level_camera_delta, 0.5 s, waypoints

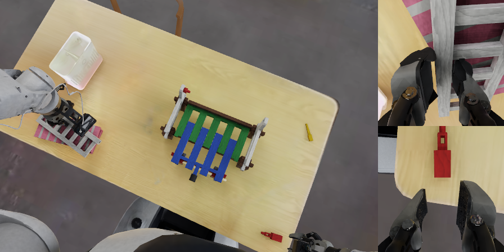R 315 870 -157, -57 81 16, 29 1 96, 32. L -411 871 234, -4 100 -6, -57 -7 -82, 16. Camera 920, 0 97 24, 100 0 0

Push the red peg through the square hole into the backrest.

R500500500500500500499 L500458500500500500484
